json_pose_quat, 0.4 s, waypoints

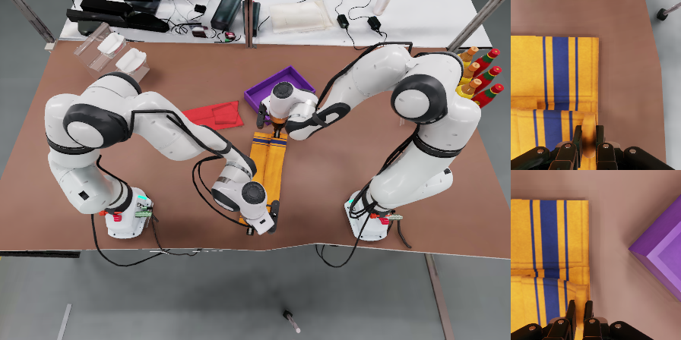R 349 -135 63, 11 -2 -99, 98 -14 11, 11. L -91 -17 67, -10 1 -100, -98 15 10, 11. Camera -245 -20 1088, 36 -1 -93, 1 -100 1
{"right": {"position": [0.349, -0.135, 0.063], "rotation": [0.041, 0.754, 0.654, 0.036], "gripper": 0.011}, "left": {"position": [-0.091, -0.017, 0.067], "rotation": [0.035, 0.651, -0.758, -0.034], "gripper": 0.011}}

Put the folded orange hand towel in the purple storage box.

{"right": {"position": [0.350, -0.133, 0.063], "rotation": [0.039, 0.755, 0.654, 0.035], "gripper": 0.000}, "left": {"position": [-0.092, -0.018, 0.065], "rotation": [0.037, 0.651, -0.757, -0.037], "gripper": 0.000}}
